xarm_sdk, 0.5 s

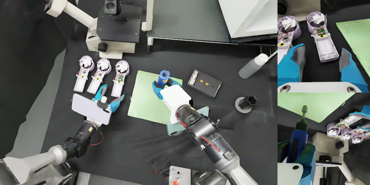R 349 -79 174, 64 34 -69, -49 87 -1, 31. L 347 114 30, 84 -33 -43, -36 -93 0, 63. Camera 58 -14 881, 33 2 -94, 7 -100 0
right.set_servo_cartesian([348.7, -79.4, 173.6, -179.0, 46.3, -150.2])
right.set_gripper_position(210)
left.set_servo_cartesian([347.1, 113.7, 30.3, -179.3, -64.5, -22.0])
left.set_gripper_position(422)

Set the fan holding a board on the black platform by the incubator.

right.set_servo_cartesian([348.5, -79.2, 173.5, -179.0, 46.4, -150.2])
right.set_gripper_position(0)
left.set_servo_cartesian([351.3, 115.8, 16.4, -179.7, -66.7, -21.2])
left.set_gripper_position(428)
